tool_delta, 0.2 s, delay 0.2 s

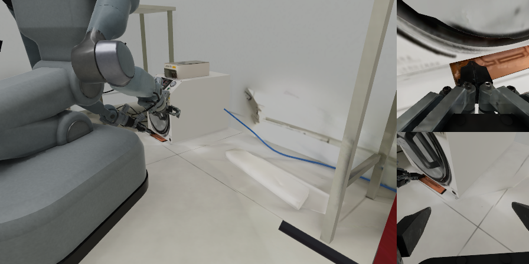R -144 382 1157, 15 61 78, 98 0 -19, 101. L -275 584 1450, 77 54 32, 38 0 -92, 0. Camera 599, 0 37 93, 100 0 0

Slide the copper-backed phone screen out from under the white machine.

L491505504499500500500
